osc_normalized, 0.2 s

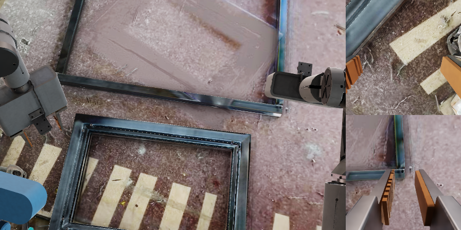R 604 -408 134, 44 3 -90, 8 -100 1, 17. L 383 87 79, -22 -14 -96, -78 61 9, 68. Camera 120 -267 960, 40 10 -91, 27 -96 1

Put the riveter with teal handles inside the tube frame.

[0.000, 0.000, 0.000, 0.000, 0.000, 0.000, 0.50, -0.219, 0.079, -0.027, -0.087, 0.139, -0.428, -1.00]
